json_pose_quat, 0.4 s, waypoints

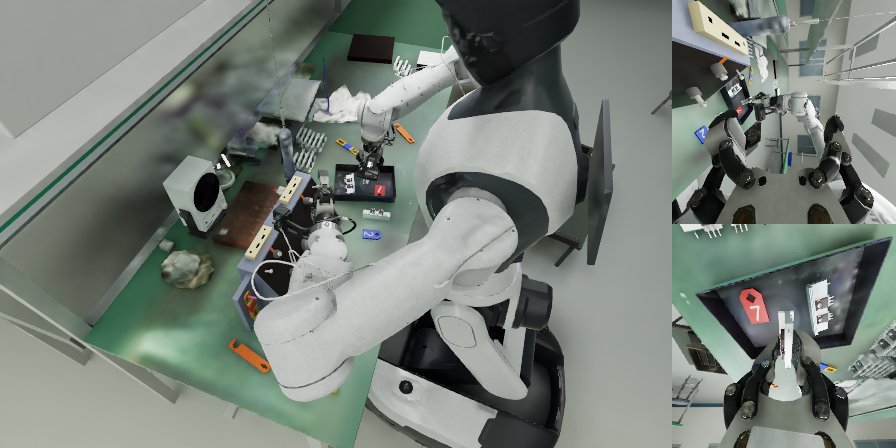R 338 -287 77, 3 0 -100, 99 16 3, 16. L 350 44 300, 48 -87 -12, 1 -13 99, 108. Camera 48 628 995, 26 -56 -79, -91 -41 0
{"right": {"position": [0.338, -0.287, 0.077], "rotation": [0.013, 0.648, 0.761, 0.011], "gripper": 0.016}, "left": {"position": [0.350, 0.044, 0.300], "rotation": [0.638, 0.729, 0.167, 0.184], "gripper": 0.108}}

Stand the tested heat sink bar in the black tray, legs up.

{"right": {"position": [0.337, -0.287, 0.068], "rotation": [0.013, 0.647, 0.762, 0.009], "gripper": 0.000}, "left": {"rotation": [0.637, 0.730, 0.167, 0.184]}}
